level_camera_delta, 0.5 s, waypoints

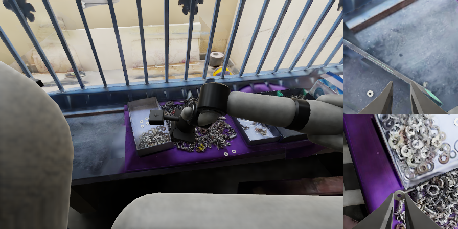R 12 470 339, -33 93 14, 8 -12 99, 13. L -410 417 364, 19 88 43, 93 -3 -36, 21. Base. Camera 549, 0 72 69, 100 -1 0

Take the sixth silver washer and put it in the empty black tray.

R333492527514492531494 L590499500513484445499 B500500500
